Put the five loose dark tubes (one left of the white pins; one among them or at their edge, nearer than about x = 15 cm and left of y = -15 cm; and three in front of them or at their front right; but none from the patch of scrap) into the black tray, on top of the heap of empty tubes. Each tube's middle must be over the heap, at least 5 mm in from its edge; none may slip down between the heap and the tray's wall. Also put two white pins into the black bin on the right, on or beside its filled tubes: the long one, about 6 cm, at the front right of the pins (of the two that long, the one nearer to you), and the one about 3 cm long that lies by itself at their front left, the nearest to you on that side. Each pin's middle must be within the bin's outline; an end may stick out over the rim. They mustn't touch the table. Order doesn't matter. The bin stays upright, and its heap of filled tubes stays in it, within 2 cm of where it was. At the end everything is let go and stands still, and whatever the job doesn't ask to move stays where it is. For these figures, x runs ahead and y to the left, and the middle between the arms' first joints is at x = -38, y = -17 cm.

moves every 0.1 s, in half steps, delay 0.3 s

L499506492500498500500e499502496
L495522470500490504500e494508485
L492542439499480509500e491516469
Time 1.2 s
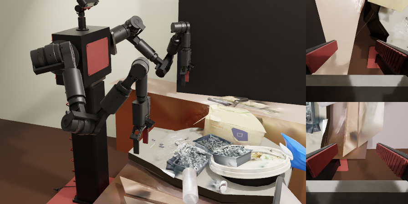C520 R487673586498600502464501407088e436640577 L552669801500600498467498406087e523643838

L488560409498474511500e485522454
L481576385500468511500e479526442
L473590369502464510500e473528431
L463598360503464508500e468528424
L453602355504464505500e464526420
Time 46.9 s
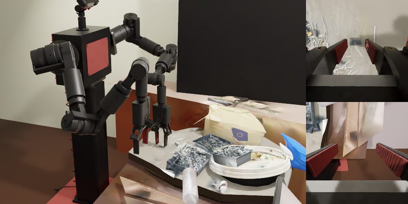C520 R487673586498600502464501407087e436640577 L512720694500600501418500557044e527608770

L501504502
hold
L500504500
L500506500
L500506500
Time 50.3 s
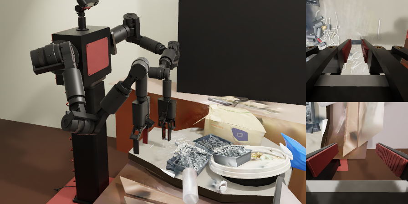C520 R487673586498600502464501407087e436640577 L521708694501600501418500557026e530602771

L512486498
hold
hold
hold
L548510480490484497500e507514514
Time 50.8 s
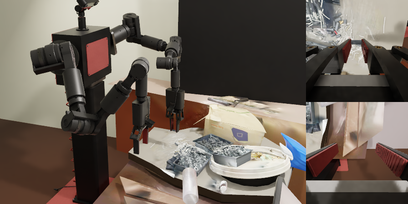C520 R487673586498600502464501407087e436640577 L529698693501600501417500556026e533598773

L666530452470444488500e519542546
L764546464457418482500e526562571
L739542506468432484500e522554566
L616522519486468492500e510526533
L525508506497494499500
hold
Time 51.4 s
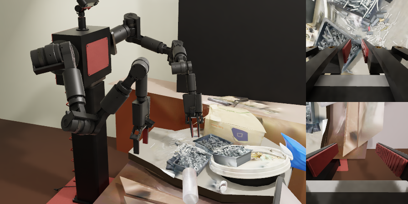C520 R487673586498600502464501407087e436640577 L570705688516597482403518513026e536604780

hold
hold
hold
L501512502
L500522500
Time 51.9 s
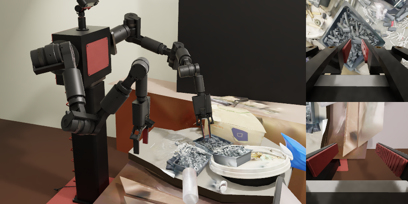C520 R487673586498600502464501407087e436640577 L573706688516597481402519510026e536607783

L500518500
L498512501
L500508500
L500506500500500500514
L500502500500500500511
L500500500500500500509
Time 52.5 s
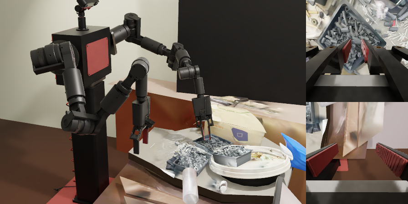C520 R487673586498600502464501407087e436640577 L572709688516597480402518510026e536608783

hold
hold
hold
L500486500
L500472500
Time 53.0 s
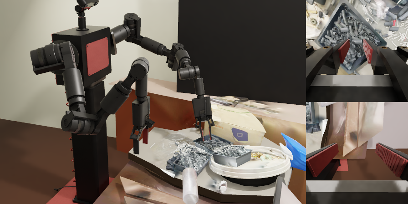C520 R487673586498600502464501407087e436640577 L572709688516597480402518510035e536607783

L475444503500500500496
L453420507
L467446504
L494482500
hold
hold
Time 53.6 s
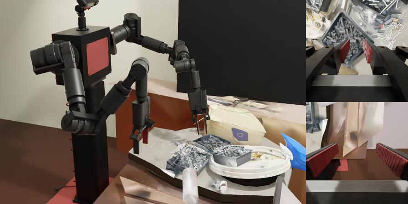C520 R487673586498600502464501407087e436640577 L565697688516597480402518511032e538605785

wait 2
L415538501508512505500e486518486
L232606520527538516500e451554448
L272588518522532513500e458546456
L231586546524542514500e443554449
L248570563526540512500e440552452
L332542541515526512500e459534468
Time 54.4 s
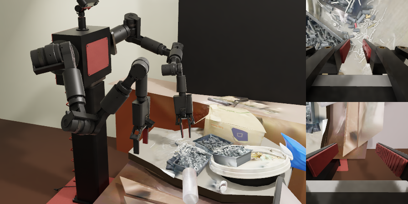C520 R487673586498600502464501407087e436640577 L530711691506599490405509529032e534609780

L461508510503506503500
hold
hold
hold
L500502500500500500488
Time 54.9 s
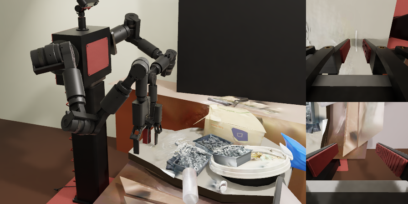C520 R487673586498600502464501407087e436640577 L500720699500600500411500545032e526616774

L500504500500500500488
L500504500500500500491
hold
L502504499
L500506500
L500506500
hold
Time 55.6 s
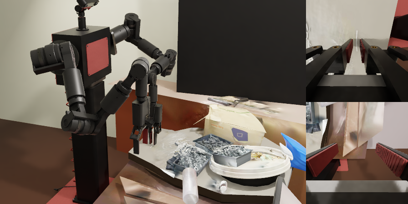C520 R487673586498600502464501407087e436640577 L500720699500600500410500544018e526617774

L500504500
L500504500
L500506500500498500500
hold
L500504500
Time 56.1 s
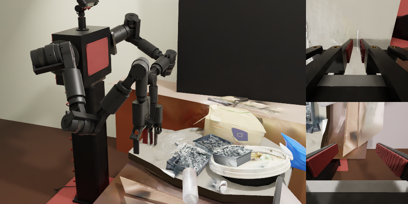C520 R487673586498600502464501407087e436640577 L501721699500600500410500544018e526617774

L500504500
L501506502
L500506500
L500506500
L500504500
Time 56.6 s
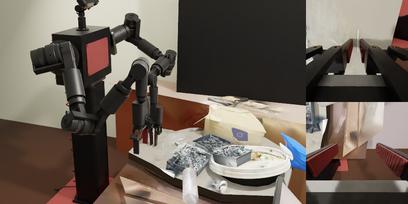C520 R487673586498600502464501407087e436640577 L501722699500600500410500544018e525617774

L500506500
L500506500
L500500500
hold
hold
L500498500
L501496502
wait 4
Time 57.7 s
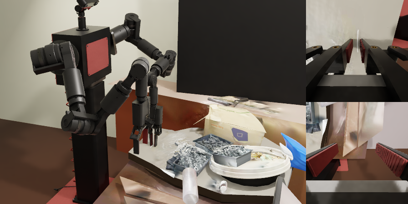C520 R487673586498600502464501407087e436640577 L500723699500600500410500544018e525618774

L500502500500500500490
L500506500500500500490
L500508500500500500492
L500506500
hold
hold
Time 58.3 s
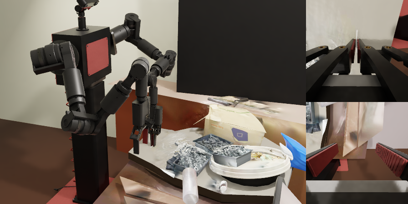C520 R487673586498600502464501407087e436640577 L501723699500600500410500544004e525618774

hold
hold
hold
L500500500500500500496
hold
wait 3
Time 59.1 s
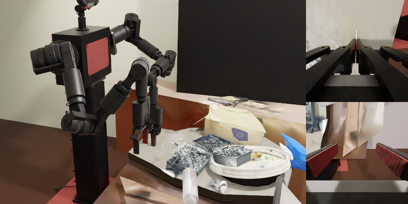C520 R487673586498600502464501407087e436640577 L501723699500600500410500544002e525617774

hold
hold
hold
hold
L500500500
hold
L500498500
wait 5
L500488500
L500476500
L500444500
L502418499
L501444497
L501482497
hold
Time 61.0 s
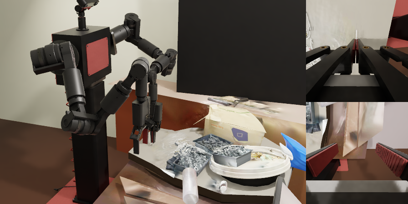C520 R487673586498600502464501407087e436640577 L500713699500600501410500544002e527615774

hold
L506492483496500500498e499500498
L528472436486504497498e492500490
L555448384476506494498e484502480
L585426349469504490498e476502470
L601414339466504489498e470504464
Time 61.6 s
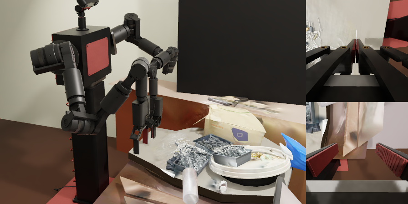C520 R487673586498600502464501407087e436640577 L503709694501600496411503545002e527613772

L613416356470504488498e465504462
L615434385476504487498e460506461
L609460419484504487498e459506464
L592490453494504489498e460506466
L567512480500504494498e464506471
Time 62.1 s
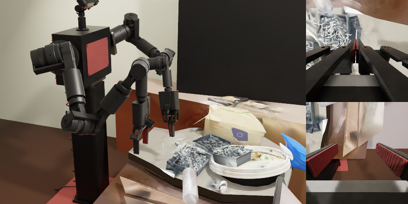C520 R487673586498600502464501407087e436640577 L530689658511595470416525548002e520613765

L542522493503504497498e473506478
L522520501e483504487
L504510500e494502496
hold
hold
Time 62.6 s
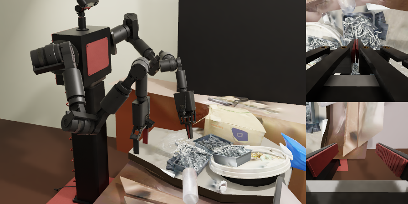C520 R487673586498600502464501407087e436640577 L547690652516594468420531551002e513615759

hold
hold
L500510500
L500524500
L500520500
L500512500
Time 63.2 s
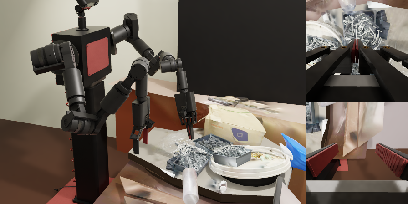C520 R487673586498600502464501407087e436640577 L547690652516593468420531551002e512615759

L500508500
L500504500499502498514e510492505
L500502500499502498511e512490504
L503500501502500499509
hold
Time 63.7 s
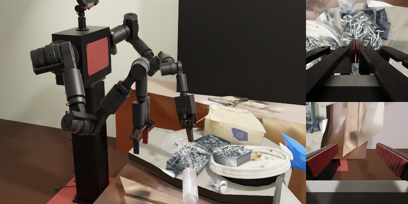C520 R487673586498600502464501407087e436640577 L545694651516593468420531552002e512615759

hold
hold
hold
L500486500
L500472500
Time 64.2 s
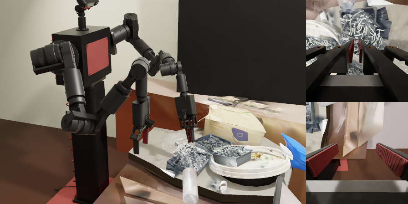C520 R487673586498600502464501407087e436640577 L547694652516593468420531551011e514614760

L494450519500500500526
L490436538500500500526
L492430548499502498520
L492432548499500498505e551490545
L492432548e549482540
L495430549
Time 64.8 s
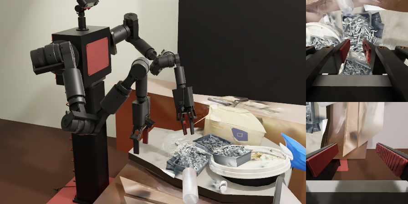C520 R487673586498600502464501407087e436640577 L543682657516594468420531552035e519614764

L497456527
L500486506
hold
hold
hold
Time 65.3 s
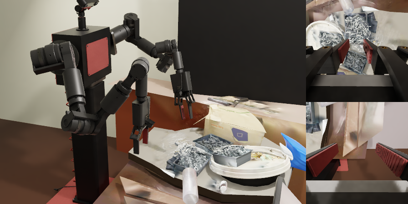C520 R487673586498600502464501407087e436640577 L543669666517593468420532551035e527612771

L496514508503506501500e503500503
L487548524511518500500e506502511
L477594547522530501500e508504516
L476630575530538500500e513506523
L475650599533542503500e514510527
L475654616532540507500e513510529
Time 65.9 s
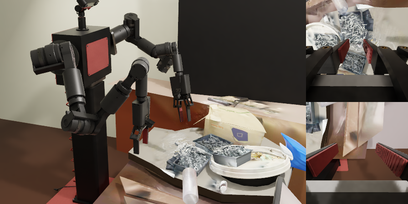C520 R487673586498600502464501407087e436640577 L539679670513596473428527564035e528612773

L480640618531534510500e512510527
L487610603524526508500e508508521
L493568569515514505500e506506515
L500528530507504502500e502502506
L500504506
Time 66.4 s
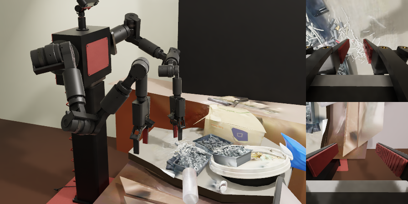C520 R487673586498600502464501407087e436640577 L533714697502600498454503589035e530614778

hold
hold
hold
L499502498
L497502499500502500500
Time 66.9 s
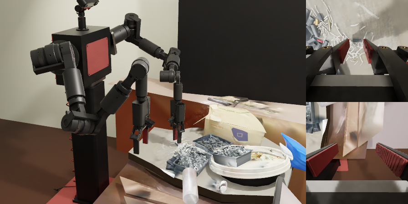C520 R487673586498600502464501407087e436640577 L533718700501600501456500590035e531615780

L496502500500504500500
L496504500
L496504500500504500500
L496504500
L496502500500504500500
L496504500
L497502499
L498504501
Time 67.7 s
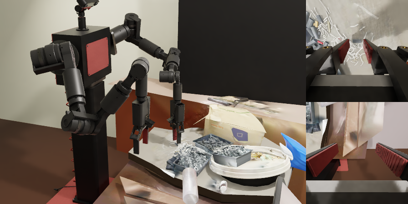C520 R487673586498600502464501407087e436640577 L533718700501600501459500591035e531615779

L500504500
L500506500
L500506500
L500504500
L500504500
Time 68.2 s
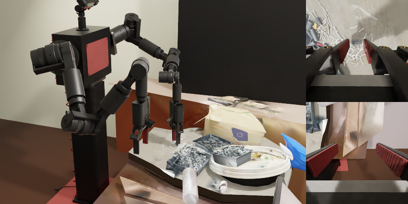C520 R487673586498600502464501407087e436640577 L532719700501600500459500591035e530615779

L500506500
L500506500
L500506500
L500506500
L500506500
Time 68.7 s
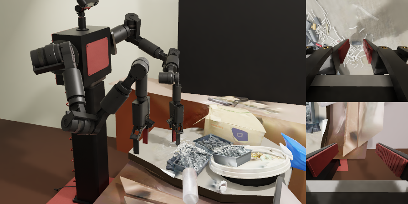C520 R487673586498600502464501407087e436640577 L532720700501600500459500591035e530616779

L500506500
hold
L500504500
L500504500
L500504500
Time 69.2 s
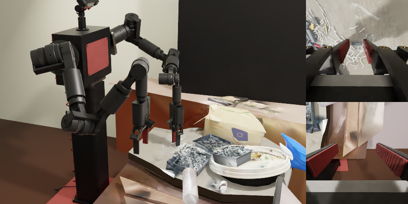C520 R487673586498600502464501407087e436640577 L532721700501600500459500591035e530616779

hold
hold
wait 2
L500502500500502500481
L500502500500500500481
L500488500500500500486
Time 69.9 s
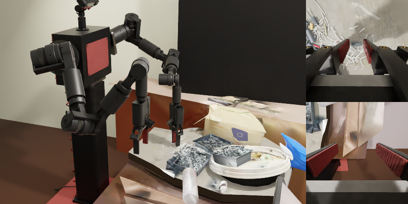C520 R487673586498600502464501407087e436640577 L532722700501600500459500591035e530616779

L500476500500500500495
L523448500500500500494
L547426495500500500494
L561416492500500500504
L562414494
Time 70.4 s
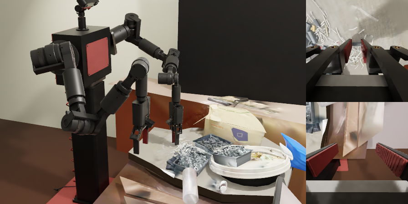C520 R487673586498600502464501407087e436640577 L532717700500600501461499592022e531614779

L537448497
L512482498
hold
hold
hold
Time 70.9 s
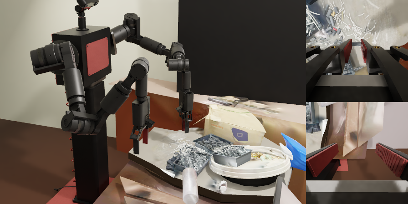C520 R487673586498600502464501407087e436640577 L544702699501600500460500592022e534606779

L544506486492488496500e503504508
L648518469477462489500e507512519
L731526479470444481500e508518527
L707522507477452483500e506516523
L596510512490478491500e504508511
L526502507499494496500
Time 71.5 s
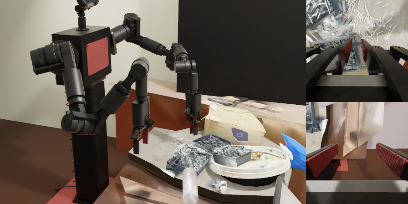C520 R487673586498600502464501407087e436640577 L569705694509599488442515580022e535608780

hold
hold
hold
L500512500
L500524500
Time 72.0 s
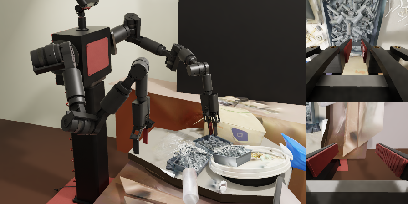C520 R487673586498600502464501407087e436640577 L582706697515598486434521572022e536609783

L498518501
L498512501
L500508500
L500504500501500502514
L500502500501500502511
L498502501500500500509
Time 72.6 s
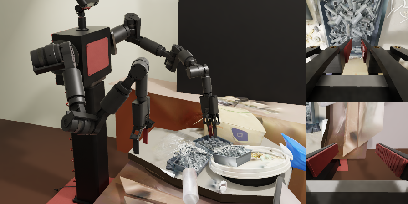C520 R487673586498600502464501407087e436640577 L582709696515598485434521572022e535611782

hold
hold
hold
L500486500
L500472500
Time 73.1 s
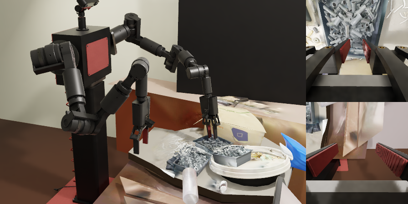C520 R487673586498600502464501407087e436640577 L581710696514598485435521573032e535610782

L482442520500500500538
L464416541500500500538
L462406552499502498529
L462406552499502498510
L479444531
